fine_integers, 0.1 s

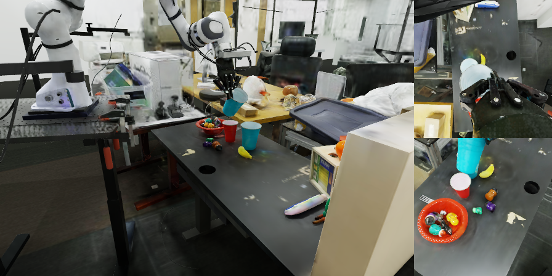R 653 -66 256, 11 -34 -94, -96 -28 -1, 7. Camera 351 -1141 548, 17 90 -40, 98 -18 1
65312,-6558,25555,23167,-17471,4347,712

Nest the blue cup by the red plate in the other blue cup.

68354,-7327,26049,21596,-16496,7078,18
